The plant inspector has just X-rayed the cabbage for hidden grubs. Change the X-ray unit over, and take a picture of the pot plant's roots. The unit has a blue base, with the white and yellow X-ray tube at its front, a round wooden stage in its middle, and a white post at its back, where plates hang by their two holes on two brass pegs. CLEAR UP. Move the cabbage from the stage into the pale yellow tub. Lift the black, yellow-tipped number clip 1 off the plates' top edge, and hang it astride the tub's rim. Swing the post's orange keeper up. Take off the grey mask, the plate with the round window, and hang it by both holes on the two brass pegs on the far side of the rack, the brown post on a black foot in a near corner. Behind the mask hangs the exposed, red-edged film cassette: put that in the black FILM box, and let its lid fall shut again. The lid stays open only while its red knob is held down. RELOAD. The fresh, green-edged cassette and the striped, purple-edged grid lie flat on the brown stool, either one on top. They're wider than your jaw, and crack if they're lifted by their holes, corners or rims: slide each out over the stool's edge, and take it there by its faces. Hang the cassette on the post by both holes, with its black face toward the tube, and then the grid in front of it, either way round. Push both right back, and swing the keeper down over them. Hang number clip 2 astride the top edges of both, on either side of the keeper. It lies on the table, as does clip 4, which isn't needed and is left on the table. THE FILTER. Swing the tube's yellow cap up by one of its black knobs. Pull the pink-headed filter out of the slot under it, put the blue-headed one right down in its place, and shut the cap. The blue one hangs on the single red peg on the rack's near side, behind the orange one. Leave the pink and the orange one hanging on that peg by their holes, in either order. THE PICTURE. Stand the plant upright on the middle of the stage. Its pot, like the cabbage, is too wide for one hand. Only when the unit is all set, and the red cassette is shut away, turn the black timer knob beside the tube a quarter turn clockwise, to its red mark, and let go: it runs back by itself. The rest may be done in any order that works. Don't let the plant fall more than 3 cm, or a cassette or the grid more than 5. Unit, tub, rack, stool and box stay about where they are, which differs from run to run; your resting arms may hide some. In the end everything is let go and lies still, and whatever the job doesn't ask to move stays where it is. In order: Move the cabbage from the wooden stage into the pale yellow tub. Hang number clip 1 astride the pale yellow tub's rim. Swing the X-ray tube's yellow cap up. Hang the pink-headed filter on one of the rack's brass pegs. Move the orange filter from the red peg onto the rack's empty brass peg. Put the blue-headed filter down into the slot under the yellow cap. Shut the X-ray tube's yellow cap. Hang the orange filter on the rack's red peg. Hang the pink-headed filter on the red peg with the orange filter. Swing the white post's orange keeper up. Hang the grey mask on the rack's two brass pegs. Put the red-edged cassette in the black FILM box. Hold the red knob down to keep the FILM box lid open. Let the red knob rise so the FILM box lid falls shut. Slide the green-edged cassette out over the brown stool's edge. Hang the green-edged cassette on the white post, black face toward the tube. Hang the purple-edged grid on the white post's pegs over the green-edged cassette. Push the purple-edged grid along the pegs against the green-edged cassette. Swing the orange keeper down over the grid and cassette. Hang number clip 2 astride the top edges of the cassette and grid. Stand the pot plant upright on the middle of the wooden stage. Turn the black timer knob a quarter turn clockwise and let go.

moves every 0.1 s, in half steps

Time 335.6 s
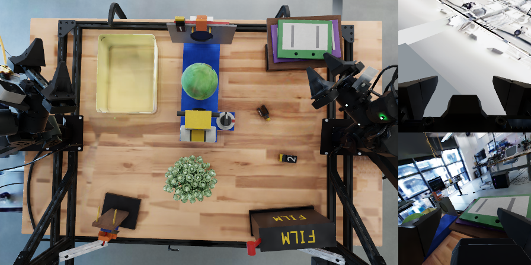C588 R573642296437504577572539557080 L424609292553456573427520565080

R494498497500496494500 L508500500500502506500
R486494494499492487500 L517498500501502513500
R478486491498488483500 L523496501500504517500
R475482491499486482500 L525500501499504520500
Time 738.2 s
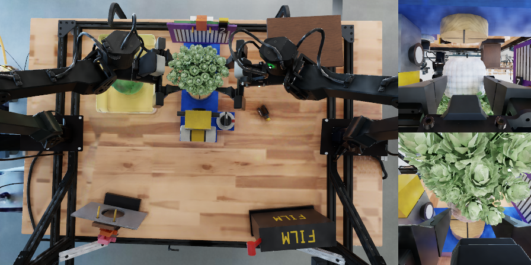C588 R506654288408539505506500600052 L491655289592539497503501600052

R496502498 L503504497
R496502498 L501502499
R496502496 L503502497
R496504496 L504504499
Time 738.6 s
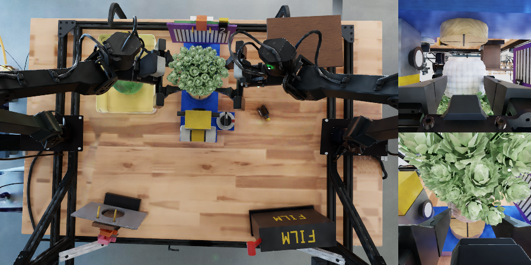C588 R506656288408539505505500600052 L491657289592539497503501600052

R497502497 L504502499
R497502500 L503502500
R496502498 L503502497
R497504497 L503504497
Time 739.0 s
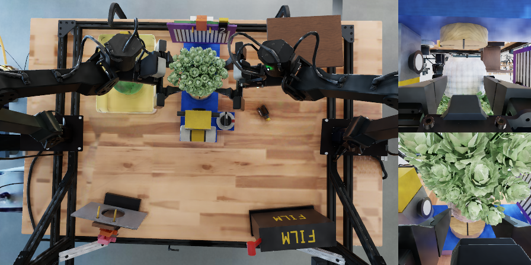C588 R506657288408539505505500600052 L491658289592539497503501600052

R496502496 L504502499
R497502497 L503502500
R497502497 L501502499
R497502497 L504500499
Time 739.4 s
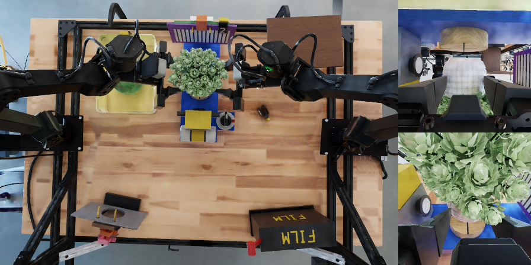C588 R506659288408539505505500600052 L491660288592539497503501600052

R496502498 L504502499
R496498498
R496496496 L503494500
R496494498 L503494497
R497494497 L501496499
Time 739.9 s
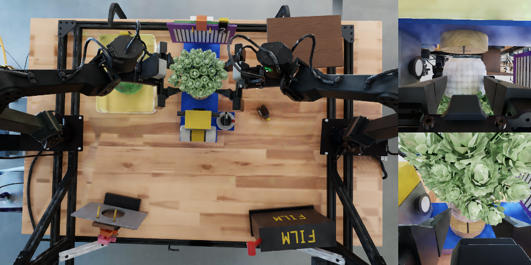C588 R506660288408539505505500600052 L491661288592539497503501600052

R497492497 L503494497
R497494497 L504494499
R497494497 L503494500
R496492498 L503494500
R497496497 L504494499
R497494497 L504494499
R496492498 L503492500
R496494498 L503492500
R496494498 L504494499
R497498497 L504498499
R496500498 L503500500
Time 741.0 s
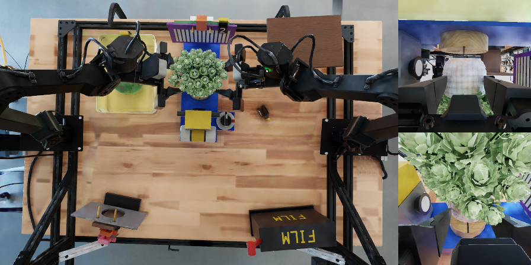C588 R506660288408539505505500600052 L491661288592539497503501600052

R496502498 L501502499
R496502498 L503502497
R496502498 L503504497
R497500497 L503502500
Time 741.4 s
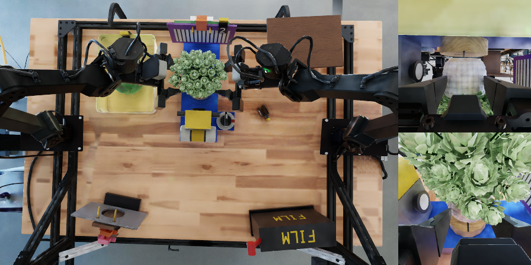C588 R506661288408539505505500600052 L491662288592539497503501600052

R497500497 L503502500
R496502498 L504502499
R494502497 L504502499
R494500497 L503504500
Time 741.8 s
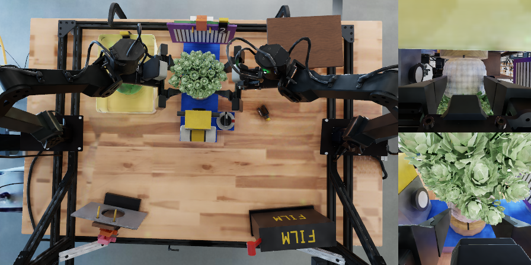C588 R506663288408539505505500600052 L491664288592539497503501600052

R496500498 L501502499
R496500498 L503502497
R496500498 L504502499
R496500496
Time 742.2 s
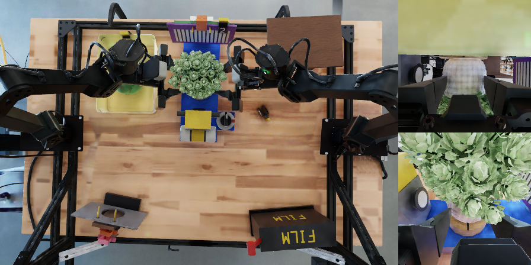C588 R506663288408538505505500600052 L491664289593538497503501600052

R496498496 L504498499
R494496497 L503498497
R496498498
R494496497 L503500497
R496498496 L503500497
R496498496 L503498497
R497498497
R494498497 L503500497
R494496497
R494496497 L503498497
R496496498 L503498497
R496496496 L503500497
R502498496 L499500499
R506500497 L493500498
R511502497 L489502497
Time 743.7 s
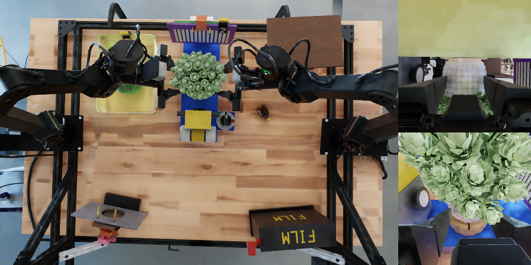C588 R506663287408538504504500600051 L490664288593537497504500600052

R513500499 L487502498
R517492498 L480496499
R521482499 L476494501
R523482498 L470494501
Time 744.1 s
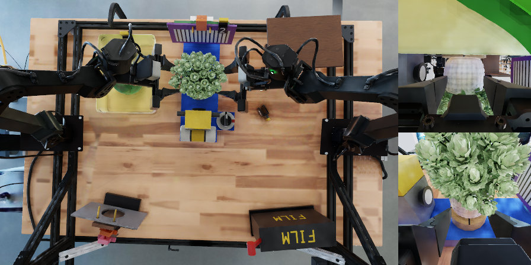C588 R510661287407538504504500600051 L486663289593537497503501600052

R524482499 L472492499
R523480498 L472492499
R516488499 L482496498
R516490499 L483492500
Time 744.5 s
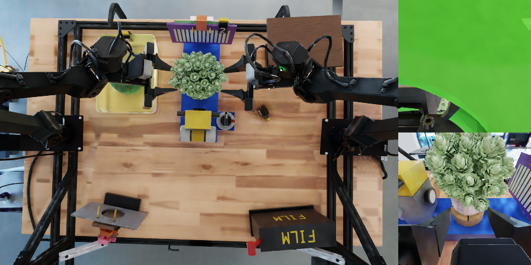C588 R514658287407538504504500600051 L481662289593537497503501600052

R521486496501500499500 L483484500
R526484495504498499500 L477482499
R526486495 L477484499
R526484495503498497500 L477482499
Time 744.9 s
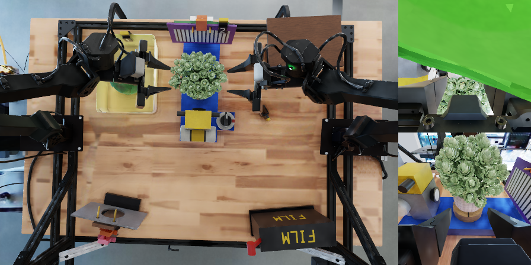C588 R518655286408538504504498600051 L477658289593537497503501600052

R526484495 L477482499
R517490498 L484490501
R509496492507494493500 L486490500
R503496483514490489500 L482484498
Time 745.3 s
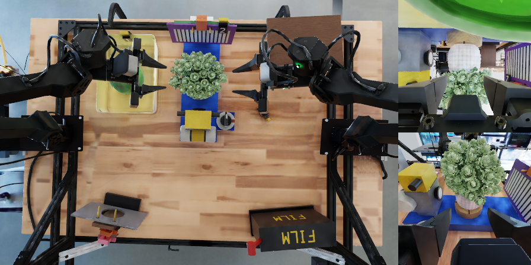C588 R521653285409541503501495600051 L474655289593537497503501600052

R505496479519488485500 L476480498
R505498487512492492500 L484488498
R503498483514490489494 L494496500
R503498475522486485494
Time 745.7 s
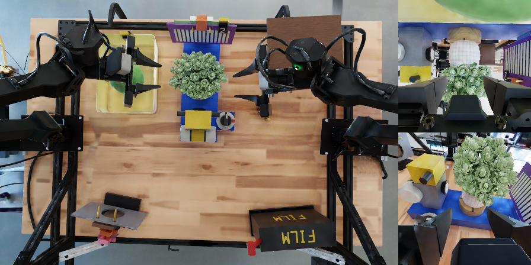C588 R522653282413549501492485599048 L472653289593537497503501600052

R502498479517488486500
R503500480517488486500
R505498476520486484500
R503498480519488488500
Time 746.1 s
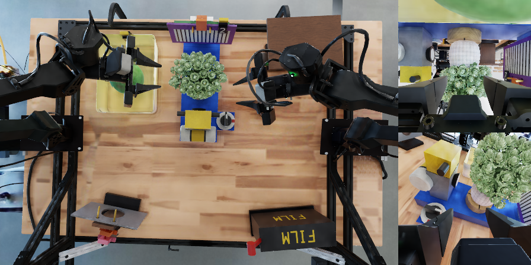C588 R523653277418558499480473594046 L472653289593537497503501600052

R502502482519488488495
R502502476522486485495
R502502482516488488500
R502504482516488488500
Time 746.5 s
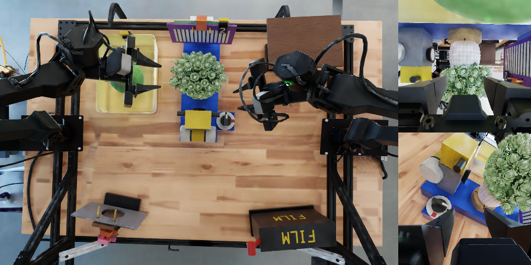C588 R524653273424565500470465589042 L471653289593537496504501600052

R501504477522486485500
R501504480519488488500
R500506483517488489494
R499508482519488488494
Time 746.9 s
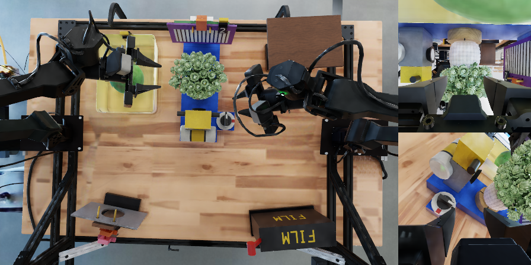C588 R524654269430571502459457580038 L471653289593537496504501600052

R501508480519488488500
R500508483516490491500
R498508483514490492500
R498508483516490491500
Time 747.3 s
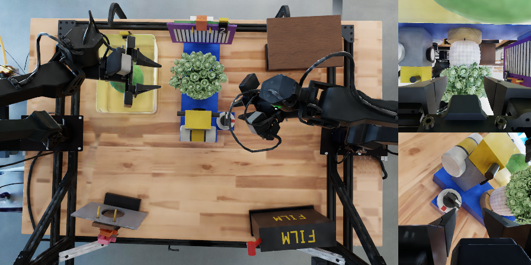C588 R524656266435575505449452571036 L471653289593537496504501600052

R499506487513492490500
R499506487512492492500
R499508490511492495500
R499508490510494496500
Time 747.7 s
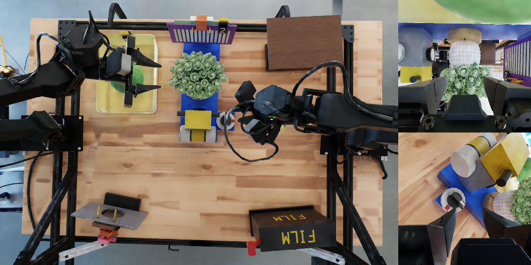C588 R523658264438578508443449564036 L471653289593537496504501600052

R499506490507494496500
R500506492507494496500
R499504493507496496500
R499504493507496496500
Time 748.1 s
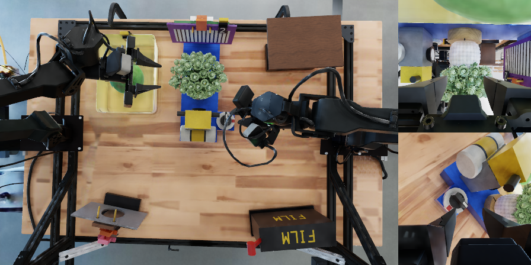C588 R523659262440579509439447560036 L471653289593537496504501600052

R499502496
R500502497504498499500
R500504497504498499500
R499504493506496497500
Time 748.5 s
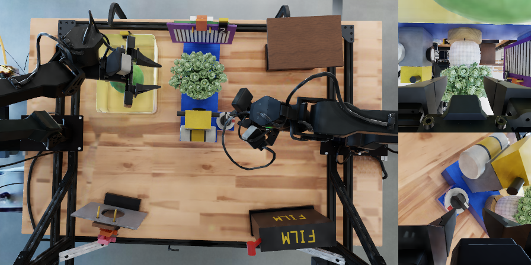C588 R523659261441580511438446557036 L471653289593537496504501600052

R500504494506496497500
R499504493506496497500
R499504496
R499504496506498497500
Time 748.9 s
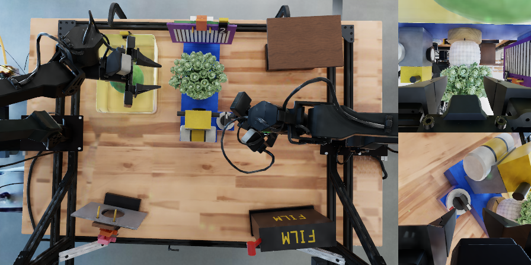C588 R523660260442581512436446554036 L471653289593537496504501600052

R500504494506496497500
R499504493506496497500
R500502497
hold
